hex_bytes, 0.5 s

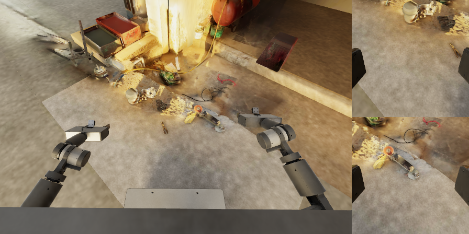R 388 670 459, 1 70 72, 100 0 -1, 86. L -413 711 413, -4 68 73, 100 4 1, 86. Base. Camera 1244, 0 83 56, 100 0 0

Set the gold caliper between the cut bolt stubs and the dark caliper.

8008008008008008000008008008008008008000009337D3777
